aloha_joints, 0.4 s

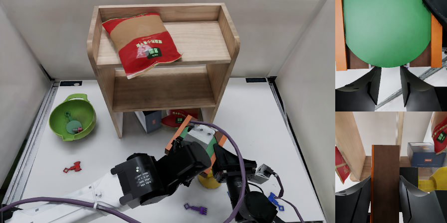R joints 47 41 15 27 43 91, 261 -151 242, 100 8 2, 2 3 -100, 40. L joints -67 94 96 -51 -24 -23, 215 -50 252, 61 -39 -69, -56 -83 -2, 30. Camera 0 11 831, 56 -2 -83, -1 -100 2
[-1.170, 1.633, 1.679, -0.891, -0.414, -0.401, 0.34, 0.825, 0.707, 0.264, 0.470, 0.750, 1.588, 0.45]

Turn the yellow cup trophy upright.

[-1.377, 1.529, 1.619, -0.999, -0.556, -0.288, 1.00, 0.660, 1.034, 0.697, 0.078, 0.378, 1.713, 0.00]
